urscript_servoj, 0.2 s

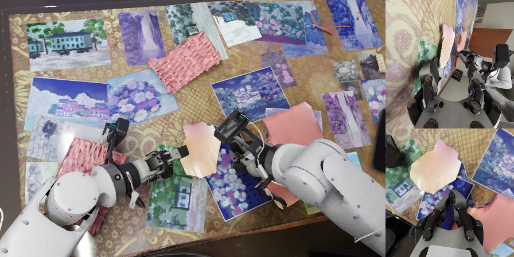R joints -68 -56 44 -112 -59 6 66, 356 -64 41, 35 35 -87, 71 -71 0, 0. L joints 88 -53 -59 -97 -17 -1 -33, 340 73 62, 41 -83 -38, 17 -34 93, 65. Camera 155 185 853, 30 -18 -94, -4 -98 18
servoj([-1.1950, -0.9766, 0.7605, -1.9548, -1.0310, 0.1046, 1.1487]) # right
rq_move(255) # right
servoj([1.5310, -0.9327, -1.0340, -1.6926, -0.2915, -0.0256, -0.5694]) # left
rq_move(118) # left

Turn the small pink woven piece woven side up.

servoj([-1.2020, -0.9844, 0.7491, -1.9399, -1.0444, 0.1073, 1.1325]) # right
servoj([1.5044, -0.9782, -1.0049, -1.6182, -0.2640, -0.0590, -0.5677]) # left
rq_move(120) # left
